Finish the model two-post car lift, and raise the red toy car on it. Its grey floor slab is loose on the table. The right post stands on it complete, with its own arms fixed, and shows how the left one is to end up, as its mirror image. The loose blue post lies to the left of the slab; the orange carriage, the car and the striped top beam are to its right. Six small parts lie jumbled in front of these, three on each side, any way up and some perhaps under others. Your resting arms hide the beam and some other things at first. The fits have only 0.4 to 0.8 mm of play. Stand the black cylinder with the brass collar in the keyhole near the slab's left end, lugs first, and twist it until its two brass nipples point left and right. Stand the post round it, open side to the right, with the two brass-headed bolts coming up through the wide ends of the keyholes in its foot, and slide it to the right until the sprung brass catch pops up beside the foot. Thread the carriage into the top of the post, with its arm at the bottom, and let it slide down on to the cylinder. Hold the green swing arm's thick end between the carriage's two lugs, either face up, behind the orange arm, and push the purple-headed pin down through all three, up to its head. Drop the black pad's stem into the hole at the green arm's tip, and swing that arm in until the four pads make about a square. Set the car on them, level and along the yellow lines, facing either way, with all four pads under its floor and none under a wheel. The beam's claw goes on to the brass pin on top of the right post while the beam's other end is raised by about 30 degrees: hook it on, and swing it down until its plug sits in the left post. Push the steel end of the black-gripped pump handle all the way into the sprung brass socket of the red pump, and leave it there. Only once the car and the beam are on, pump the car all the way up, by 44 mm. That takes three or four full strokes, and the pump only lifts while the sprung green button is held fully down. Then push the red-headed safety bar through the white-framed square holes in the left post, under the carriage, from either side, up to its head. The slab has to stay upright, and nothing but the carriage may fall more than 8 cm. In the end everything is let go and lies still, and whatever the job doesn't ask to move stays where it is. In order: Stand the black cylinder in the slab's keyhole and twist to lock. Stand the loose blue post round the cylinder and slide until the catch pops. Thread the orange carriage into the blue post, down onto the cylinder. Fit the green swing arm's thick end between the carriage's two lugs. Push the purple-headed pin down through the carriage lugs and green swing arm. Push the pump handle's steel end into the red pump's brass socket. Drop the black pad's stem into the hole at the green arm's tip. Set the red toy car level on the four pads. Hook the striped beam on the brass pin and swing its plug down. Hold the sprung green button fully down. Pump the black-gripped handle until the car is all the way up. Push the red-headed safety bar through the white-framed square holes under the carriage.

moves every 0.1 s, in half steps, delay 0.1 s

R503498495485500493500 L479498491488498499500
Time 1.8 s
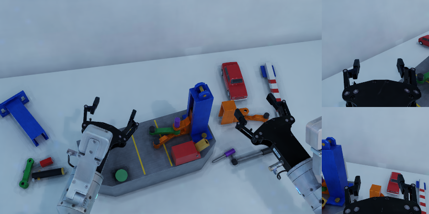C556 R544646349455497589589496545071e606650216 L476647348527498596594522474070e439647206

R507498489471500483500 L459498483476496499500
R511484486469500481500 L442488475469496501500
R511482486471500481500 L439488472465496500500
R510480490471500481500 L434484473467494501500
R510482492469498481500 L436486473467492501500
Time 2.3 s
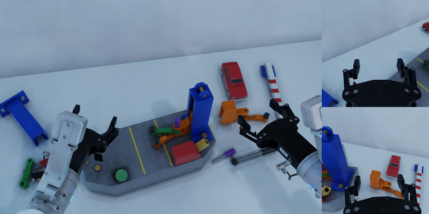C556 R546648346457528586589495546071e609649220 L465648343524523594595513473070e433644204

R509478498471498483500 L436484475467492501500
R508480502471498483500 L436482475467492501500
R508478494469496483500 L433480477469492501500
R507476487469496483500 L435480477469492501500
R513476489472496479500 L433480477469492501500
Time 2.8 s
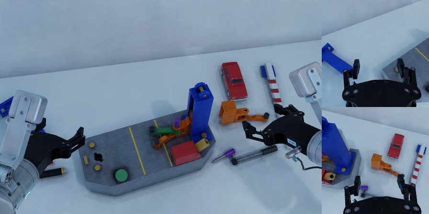C556 R547645342460559570586498550071e613641238 L448647335517555582597504477070e425637207

R522492482465496474500e618346613 L433482477469490501500
R530496486470498477500e593366589 L455484490481494502500
R540494488469500475500e570370579 L462486494485494503500
R540492495470500477500e548382568 L462494485479494501500
R529486500478500481500e527404555 L446490486480492506500e432402503
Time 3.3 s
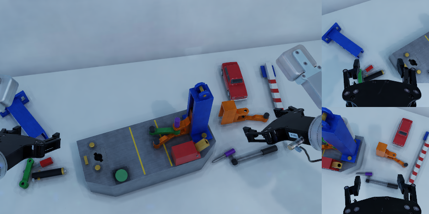C556 R548646337466579551584500554071e627622254 L439646330514572568598498481070e416626212

R521484509490500488500 L457488492488494508500
R506490508 L466490494490496506500
R503498503e514470503 L479496493489498502500
Re518464502 L473494494491496502500
R507498504 L477494495493496503500
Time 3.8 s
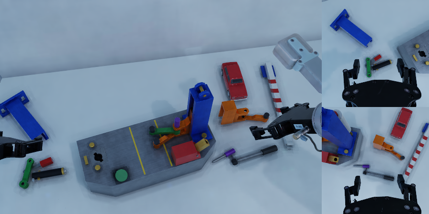C556 R550644338470583548584499554071e631610260 L432644328510579561599499485070e407612214

R503496503 L479496493491496502500
L481496494491496502500e485458505
Re518460502 L479492495493496503500
Re520452502 L484492500
R507496504 L492496500
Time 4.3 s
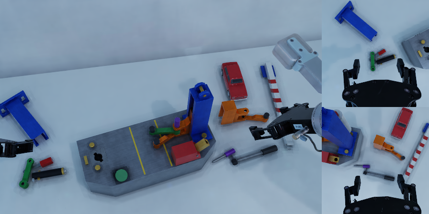C556 R550644338471583548584498554071e632605261 L428644327508582556599499488070e404605214

R500498500 Le494482499
Le494482499
R498504498 L494496501
L498496502
hold
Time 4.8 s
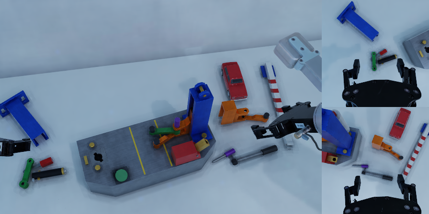C556 R550644338471583548584498554071e633603261 L427643326508582556599499488070e403603214

hold
hold
hold
hold
hold
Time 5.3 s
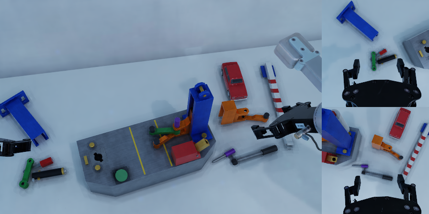C556 R550644338471583548584498554071e633604261 L428644326508582556599499488070e403602215

R486512515510512502500 L504510499494510509500
R473524529519524506500 L510520500488522518500
R457542525519524506491 L518520502487526522500
R455544527519524508491 L513514505486526524500
R453546528520524511484 L515514505486526524500
R458548530522526511489 L515510507487528522500
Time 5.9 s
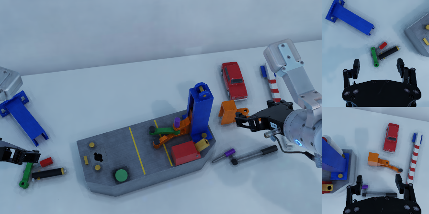C556 R544648348479570568594495534062e628610263 L430650326504589545594511469070e403594221

R465554527520524511490 L519512506487528520492
R471556528520522511495 L517512508487528520492
R484540515511512507500 L521516505485530519487
R493524496 L521516505484530517491e524444548
R500504498 L521518507484530517487e528442549
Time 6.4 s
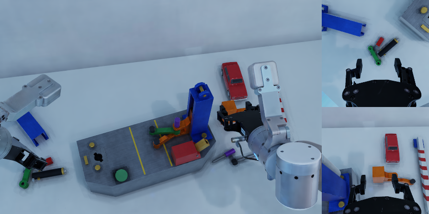C556 R538657354486556581598499517050e619621263 L436656325500595531579519441057e407583233

L512512509485528519491
L515514507484530517487
L518518504484530515491
L516520504483530513487
L516522504483532513491
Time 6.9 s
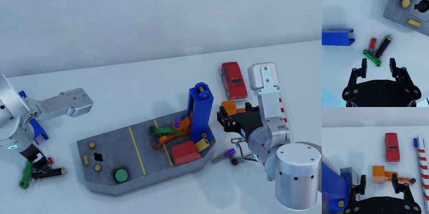C556 R538658354486557581598499517050e619621263 L439661326494598517558518421040e415574244

L511522505483530513487
L512524503481530510491
L505514503488518508494
L503512503490516506500
L504516501488520506500
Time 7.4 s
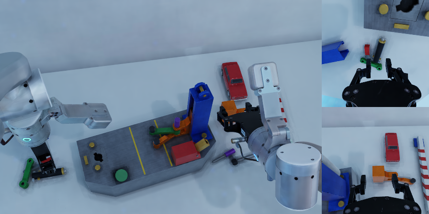C556 R538658354486556581598499517050e619621263 L441666326489599506539510408027e424571252

L504518501488520506500
L504512501493510503500
L502510500493510503500
L502514498491514504500
L502518498489518504500
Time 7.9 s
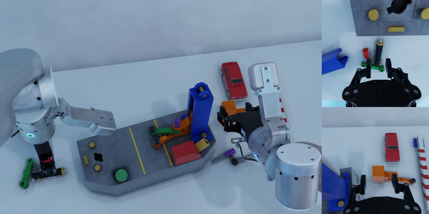C556 R538658354486556581598499517050e619621263 L441669326487599500527504404027e428572256

L502516498489516504500
L500510500493508503500
L502504500
hold
hold
